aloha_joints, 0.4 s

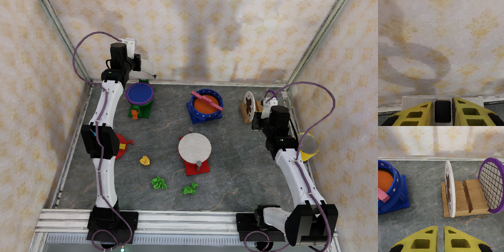R joints 1 72 55 -15 0 0, 398 -293 229, 85 3 -53, 3 -100 0, 0. L joints 0 132 135 -27 1 3, 663 254 279, 90 -9 -43, -10 -99 0, 14. Camera -108 11 995, 50 -1 -87, 1 -100 2
[0.008, 2.312, 2.359, -0.477, 0.025, 0.050, 0.15, 0.022, 1.258, 0.963, -0.259, -0.004, -0.003, 0.00]

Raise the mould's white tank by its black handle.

[0.010, 2.238, 2.317, -0.593, 0.035, 0.056, 0.00, 0.022, 1.258, 0.963, -0.259, -0.004, -0.003, 0.00]
